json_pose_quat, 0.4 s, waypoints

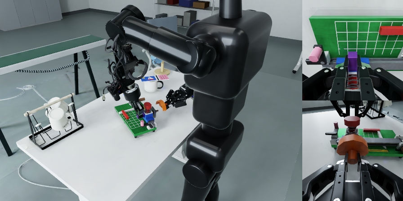R 260 -36 80, 41 82 -40, 90 -43 3, 21. L 322 97 77, -10 -24 -97, 90 -44 1, 16. Camera -257 801 704, 50 -69 -52, -81 -59 0
{"right": {"position": [0.260, -0.036, 0.080], "rotation": [0.280, -0.705, -0.452, -0.470], "gripper": 0.021}, "left": {"position": [0.322, 0.097, 0.077], "rotation": [0.076, 0.842, 0.523, -0.108], "gripper": 0.016}}

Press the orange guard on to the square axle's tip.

{"right": {"position": [0.263, -0.026, 0.072], "rotation": [0.285, -0.706, -0.444, -0.472], "gripper": 0.000}, "left": {"rotation": [0.076, 0.842, 0.522, -0.108], "gripper": 0.000}}
